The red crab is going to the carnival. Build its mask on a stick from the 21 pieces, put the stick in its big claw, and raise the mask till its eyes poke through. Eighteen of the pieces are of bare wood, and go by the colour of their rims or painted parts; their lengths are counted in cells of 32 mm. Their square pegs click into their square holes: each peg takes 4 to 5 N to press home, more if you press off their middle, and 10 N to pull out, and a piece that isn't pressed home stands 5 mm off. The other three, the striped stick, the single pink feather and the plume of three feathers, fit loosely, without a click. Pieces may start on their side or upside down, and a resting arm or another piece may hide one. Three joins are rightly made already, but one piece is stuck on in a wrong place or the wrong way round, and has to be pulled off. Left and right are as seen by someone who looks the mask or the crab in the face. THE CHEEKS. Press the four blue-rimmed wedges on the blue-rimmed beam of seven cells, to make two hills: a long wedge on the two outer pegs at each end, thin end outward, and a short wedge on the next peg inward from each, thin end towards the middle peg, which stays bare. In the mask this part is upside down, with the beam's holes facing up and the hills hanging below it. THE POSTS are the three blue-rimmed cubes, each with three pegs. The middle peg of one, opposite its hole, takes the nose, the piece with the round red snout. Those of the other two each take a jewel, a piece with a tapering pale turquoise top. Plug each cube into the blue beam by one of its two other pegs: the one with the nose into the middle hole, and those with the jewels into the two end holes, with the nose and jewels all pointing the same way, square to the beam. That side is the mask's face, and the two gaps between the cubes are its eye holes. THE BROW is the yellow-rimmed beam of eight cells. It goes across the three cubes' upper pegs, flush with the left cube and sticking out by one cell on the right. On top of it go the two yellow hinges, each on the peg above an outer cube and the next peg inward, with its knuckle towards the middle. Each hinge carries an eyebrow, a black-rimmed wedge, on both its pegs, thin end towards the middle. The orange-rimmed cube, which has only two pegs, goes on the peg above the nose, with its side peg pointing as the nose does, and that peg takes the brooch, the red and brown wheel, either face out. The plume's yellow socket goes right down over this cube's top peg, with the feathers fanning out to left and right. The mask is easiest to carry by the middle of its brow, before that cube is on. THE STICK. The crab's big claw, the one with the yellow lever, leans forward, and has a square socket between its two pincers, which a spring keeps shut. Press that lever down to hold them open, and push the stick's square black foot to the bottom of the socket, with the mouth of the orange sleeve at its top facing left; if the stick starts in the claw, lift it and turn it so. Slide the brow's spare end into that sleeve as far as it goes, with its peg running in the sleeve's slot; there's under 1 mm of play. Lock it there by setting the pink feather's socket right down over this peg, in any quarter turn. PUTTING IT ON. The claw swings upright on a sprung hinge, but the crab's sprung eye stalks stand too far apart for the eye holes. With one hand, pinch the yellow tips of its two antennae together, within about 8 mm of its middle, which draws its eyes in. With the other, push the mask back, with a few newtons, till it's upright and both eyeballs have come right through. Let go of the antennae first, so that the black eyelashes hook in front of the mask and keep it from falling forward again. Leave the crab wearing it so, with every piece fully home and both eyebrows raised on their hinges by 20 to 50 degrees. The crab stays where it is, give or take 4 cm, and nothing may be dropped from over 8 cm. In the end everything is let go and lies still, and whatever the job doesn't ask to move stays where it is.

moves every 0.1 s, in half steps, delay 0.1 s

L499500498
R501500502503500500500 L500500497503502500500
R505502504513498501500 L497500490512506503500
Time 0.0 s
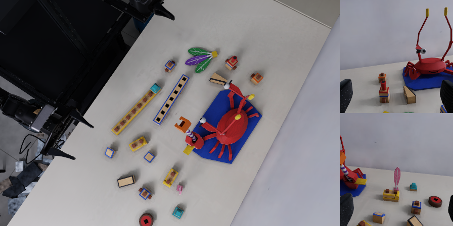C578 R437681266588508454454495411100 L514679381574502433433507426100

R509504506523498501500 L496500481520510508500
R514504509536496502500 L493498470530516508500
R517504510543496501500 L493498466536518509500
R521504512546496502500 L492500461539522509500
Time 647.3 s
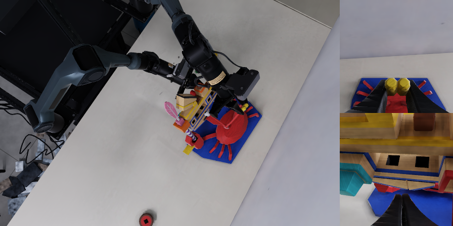C578 R536712319590518461460501408000 L556668289564562454441501419022

L504476502495498496500
L504476502495498496500
L504478502495498496500
L504478502495498496500
L504478502495498496500
L504478502495498496500
L504478502495498496500
L504478502495498496500
L504478502495498496500
L504480502495498496500
L504480502
L504480502
L503480500
L503480500
L503480500
L503480500
L504480502
L504480502
L503480500
R502502499 L503480500
R504500499 L503480500
R511500495 L503480500
R519500492 L503480500
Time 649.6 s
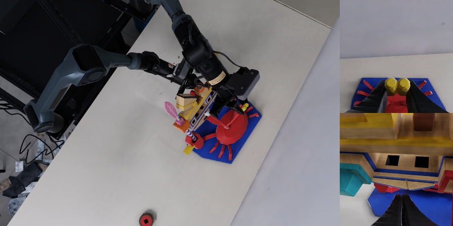C578 R537712319590518461460501408000 L556668289564562454442500419022

R526498489500502500500 L503480500
R531498488 L504480502
R531494488 L503482500
R529492486 L503482500
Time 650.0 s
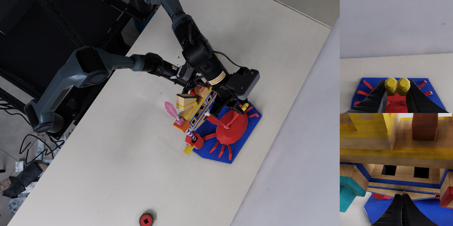C578 R540712317590517460459501409000 L556668289564562455442500419022

R528490485 L503482500
R531482478 L503482500
R533482474 L503480500
R532484472 L500482500
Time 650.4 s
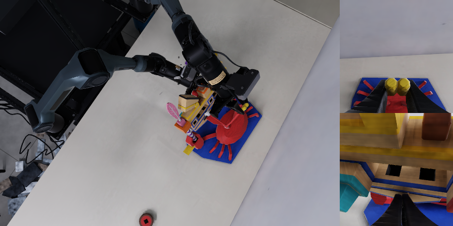C578 R544710316590518461460500408000 L556668289564562455442500419022

R529488472 L500484500
R527490473 L502484499
R527490473 L502482499
R526490471 L500482500
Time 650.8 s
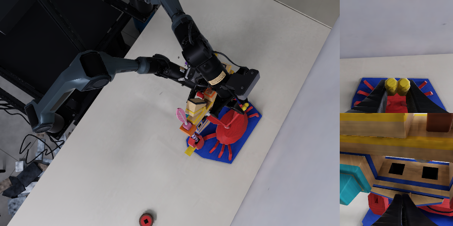C578 R547709314590518461461500408000 L556668289564562455442500418022

R526490471500502497500 L500482500
R525490470 L500482500
R523492471 L502484499
R523494471 L502484499
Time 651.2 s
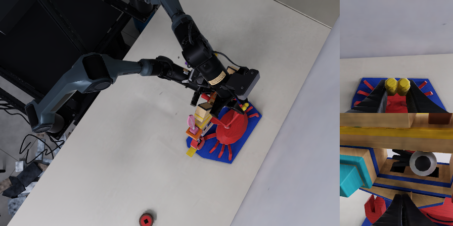C578 R550708312591518462461501408000 L556668289564562455442500418022

R519496474 L500484500
R514496478 L500484500
R511498477 L499484498
R510496473500506500500 L499484498
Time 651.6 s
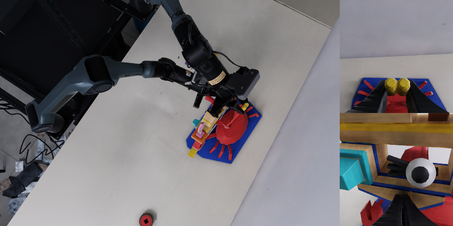C578 R552707310591518462461501408000 L556668289564562455442501418022

R511496470502506499500 L499484498
R509496469502506499500 L502484499
R507496473503506498500 L502484499
R505498477502506499500 L500484500
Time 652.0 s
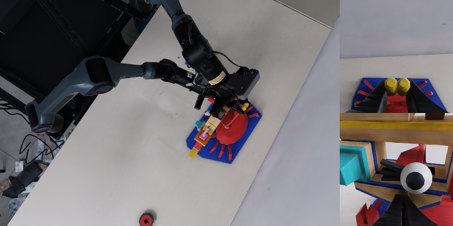C578 R553707308590518461460500408000 L556668289564562455442501418022

R504498482 L499484498
R504498485 L499484498
R504496485 L499484498
R502498486 L499484498
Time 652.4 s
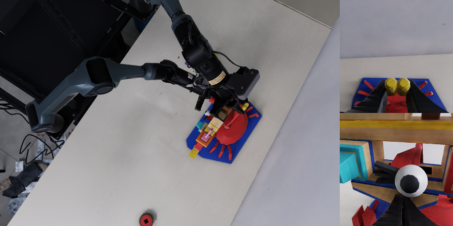C578 R553707308590517461460499408000 L556668289564562455442501418022

R502498486 L499484498
R502498486 L502484499
R502498486 L502486499
R502498486 L499484498
R503498488 L499486498
R502498489 L499486498
R502498489 L502486499
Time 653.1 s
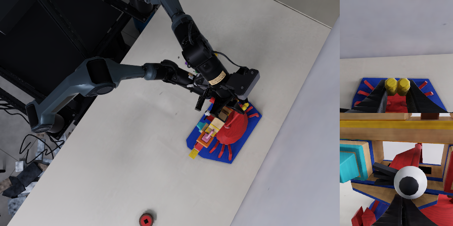C578 R554707307590518460460500409000 L556668289564562455442501418022

R500498490 L500486497
R500498490 L499484498
R500498490 L499484498
R500498490 L502486499
R500498490 L502486499
R499498491 L499484498
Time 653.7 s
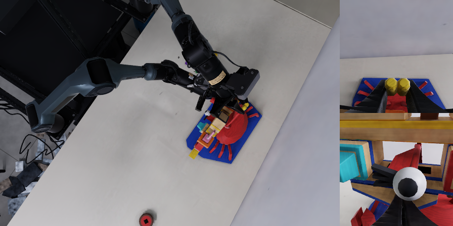C578 R554707307590518460459500409000 L556668289564562455442501418022

R500498493 L499486498
L499486498
R499498506 L499486498
R499498506 L499484498
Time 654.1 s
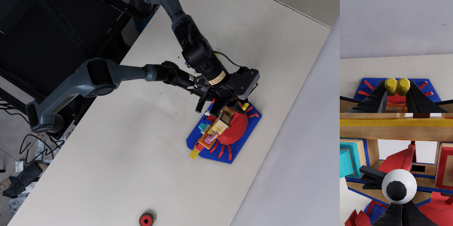C578 R554707305589518459458501409000 L556668289564562455442501418022

R499498506 L500486497
R499498506 L502486499
R499498506 L500486497
R499498506 L499486498
R499498506 L499486498
R499498506 L500486497
R499498506 L501484502497500500540
R500498503 L501480504499500498540
R501498504 L501474504499500498540
R501500504 L500472503500502500536
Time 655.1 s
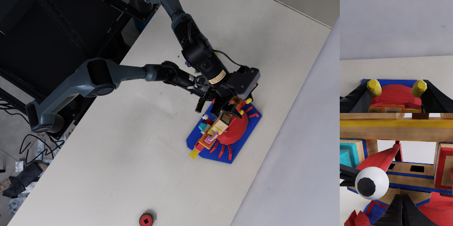C578 R554707305589517458458501409000 L557664289565560454443499418068

R501500504 L500480503501502502523
R499500506 L498504504506502505508
R499500506 L499528506510500510500
R501500504 L499536506512498513500
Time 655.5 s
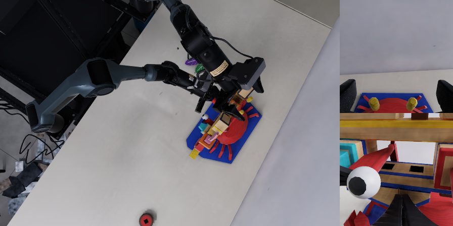C578 R554707305589517458458501409000 L557654288567553449441498420091

R501500504 L498544504514498512500
R499500506 L498556504514498512500
R501500504 L498566501517500513500
R501500504 L497566500515500514500
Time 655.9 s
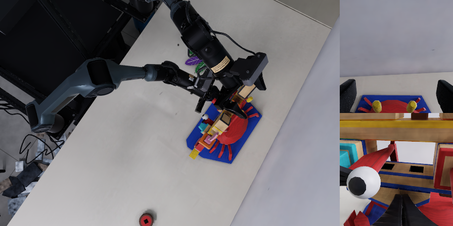C578 R554707305589517458458501409000 L557651289568553449441497419091

R499500506 L497560500514500512500
R499500506 L497560500514498512500
R501500504 L497560500514498512500
R501500504 L497560500514498512500
R499500506 L497560500514498512500
R499500506 L497560500514498512500
R501500504 L497560500514498512500
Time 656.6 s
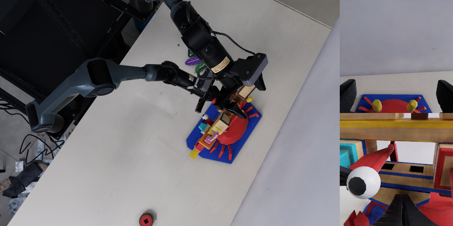C578 R554707305589517458458501409000 L557652289567554449441497419091

R501500504 L497552500513500511500
R499500506 L497536500507500507500
R499500506 L498518501
R501500504 L498510501
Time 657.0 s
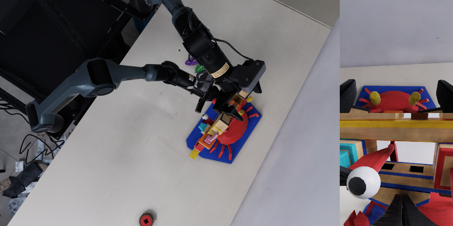C578 R554707305589517458458501409000 L557659289565559452441499419091

R499500506 L500504500
R499500506
R501500504
R499500506
R499500506 L492492503
R496500505 L485482506500502500500
R492500506 L476472515
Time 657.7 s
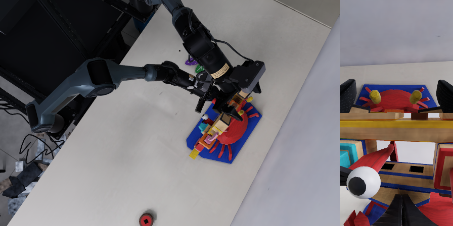C578 R554707305589517458458501409000 L557659290565560453442499419091

R489502508 L469462522
R487500512 L460454524
R488494518 L460456524
R489490525 L461458525
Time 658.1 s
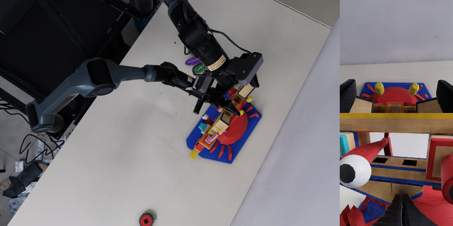C578 R552709304588518457456499410000 L553653292565559452441498419091

R487488529 L464458526
R476488535 L469464522
R468488538 L476470518
R475488533 L484478512
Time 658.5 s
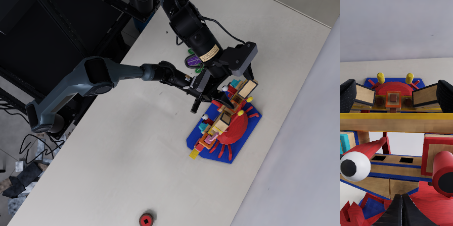C578 R549708305588518456455499410000 L548648296564560452441498419091

R478488531 L490484507
R478488531 L494488505
R478488528 L495490504
R480490527 L495490504
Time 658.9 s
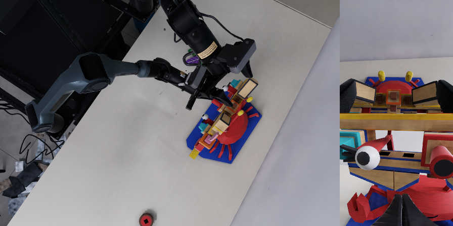C578 R545707308588517456456499410000 L548647296564560452441498419091

R483490527 L495488504
R486490525 L495490504
R486490525 L495490504
R486490525504496499500 L494490502
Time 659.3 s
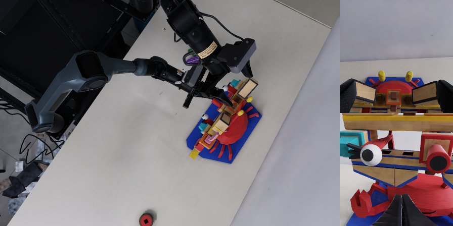C578 R543707309588517457456499410000 L548647296564560452441498419091

R489492523 L494490502
R492494520 L494490502
R494494516 L494492502
R494496516 L494492502
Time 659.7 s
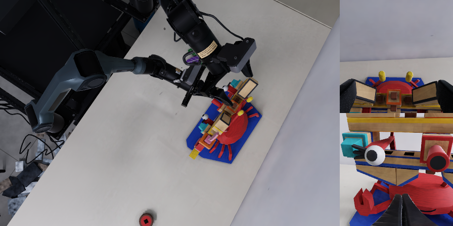C578 R542706310588517457456499410000 L547646296564560452441498419091

R496496515 L497494502
R496494515 L497494502
R496494515 L497494502
R496496515 L497494502
R496496515 L497494502
R496496515 L497494502
R496496515 L497494502
R496496515
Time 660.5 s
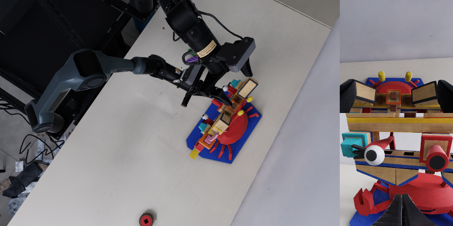C578 R542706310588517456456500410000 L547645297565559452441499419091

R498496514
R498498511
R500500510
R500502507
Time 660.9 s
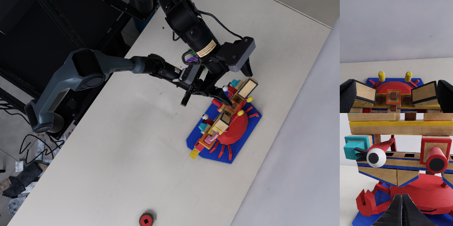C578 R541705311589517457456501410000 L547645297565559452441499419091

R501502504
R501502504
R501502504
R501502504
R501502504
R501502504
R501502504
R501502504
hold
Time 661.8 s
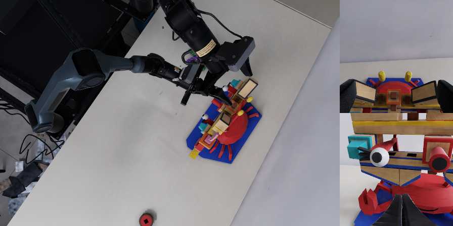C578 R541705311589517458457501410000 L547645297565559452441499419091

hold
hold
hold
R498500497 L502502503
R495502494498500504500 L503500508
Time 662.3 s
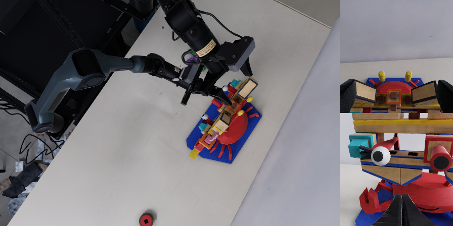C578 R541706312589518458457501410000 L547645297565559452441499419091

R480506480497498510500 L506498525502502499500
R465508466496496515500 L510494542503504498500
R453514448495496521500 L511494556502506499500
R449516436495494523500 L514494564500506500500
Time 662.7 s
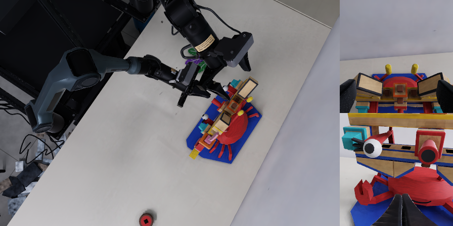C578 R536707308588524460459496409000 L547646303564561453439503420091

R456514443498494521500 L510496555500506500500
R458518442501492522500 L505500555501506502500
R457522440505490524500 L503506559501506502500
R460522445505490524500 L502508555500506503500
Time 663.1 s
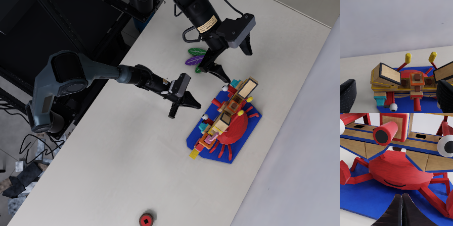C578 R527710298586536463464491407000 L547646315562563453437505422091

R465524441509488526540 L499512560498506501500
R467526437510486527540 L493516566497506502500
R474522447509488523540 L495514555
R473522445512488523540 L491516556497504502500
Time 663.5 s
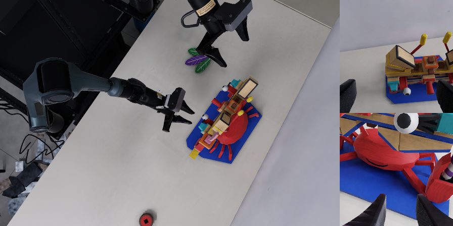C578 R521713288581551471471492405045 L546649326560564452435505424091

R474524443513488525526 L489520560
R475522449512488523510 L488520555
R470520445513490525500 L486524557497502502500
R465520441514488527500 L483530559
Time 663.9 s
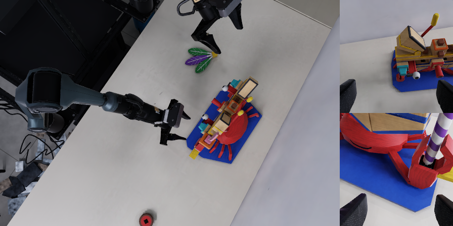C578 R517716281576562479477496403070 L544652336559565452434505425091

R464518442513490525500 L484530556
R458518439511492526500 L482532554
R456514435511492526500 L481536556
R460508438510492525500 L479536552
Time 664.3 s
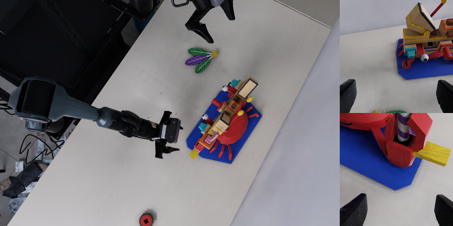C578 R509720270564576489482502402070 L539659348558566452433505426091

R456504435509494523500 L477540551
R452502436510496525500 L476542552494498502500
R449502436508496524500 L477542551494498502500
R448502434508498524500 L478546548494498502500
